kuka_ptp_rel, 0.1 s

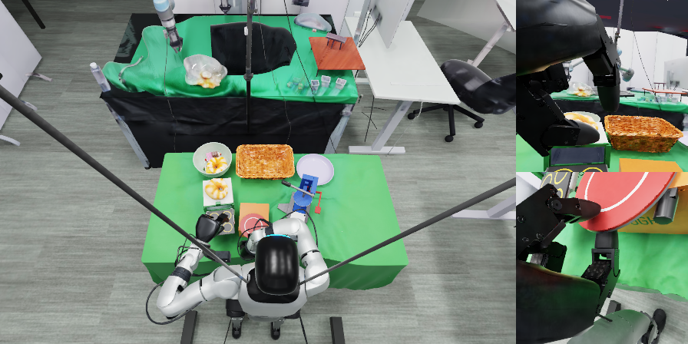R joints -85 2 102 9 -97 -51 0, 234 76 95, 87 25 -42, -40 -11 -91, 9, tips -2 80 122, 4 97 122, -40 49 63. L joints 37 68 12 -33 23 -9 34, 225 181 242, 50 -41 -76, -59 49 -65, 25, tips -13 -71 122, -12 -104 122, -51 -47 58. Camera -164 47 1265, 53 1 -85, 3 -100 1

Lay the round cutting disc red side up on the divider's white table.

R: PTP_REL {A1 -0.12, A2 -0.09, A3 0.18, A4 -0.19, A5 -0.25, A6 0.15, A7 -0.33}
R: GRIP(0.0)
L: GRIP(30.4)
